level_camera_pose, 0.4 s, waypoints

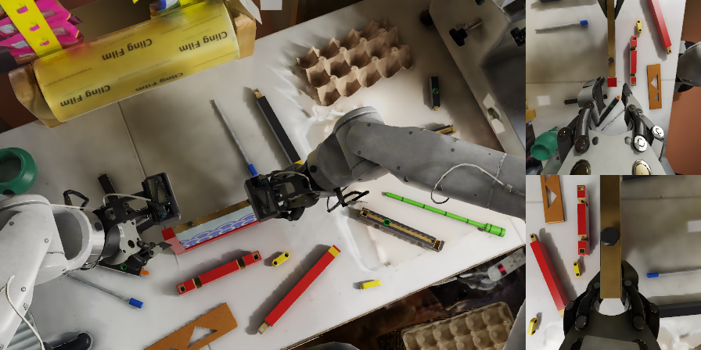R -1 1004 255, -66 71 -25, -36 -1 93, 13. L -165 901 186, 51 84 21, 37 1 -93, 28. Camera 1063, 0 95 30, 100 0 0
R500751314434571475464499593013 L459725296551584521537501407028

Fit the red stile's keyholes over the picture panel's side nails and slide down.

R500751314434571475464499593000 L435703306538580546572505431028
